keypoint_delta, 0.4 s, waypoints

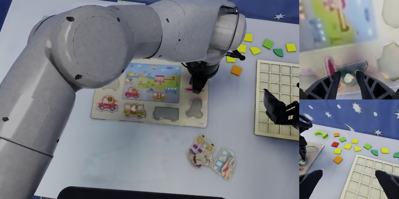R 311 662 250, -18 59 79, 98 3 20, 82. L 132 772 327, -1 100 0, 26 0 97, 23. Camera 794, 0 94 33, 100 0 0

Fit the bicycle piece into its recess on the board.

L501495499501501504499500495
